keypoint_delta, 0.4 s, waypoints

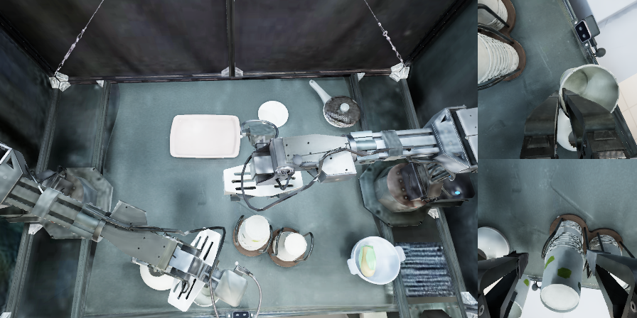R 38 608 132, -14 99 -4, 99 14 7, 61. L -54 672 -27, 29 94 -18, -41 -5 -91, 1. Camera 838, 1 94 34, 100 -1 0

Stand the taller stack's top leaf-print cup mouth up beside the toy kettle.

R485503475530514500540491507 L499571499500502504496502496
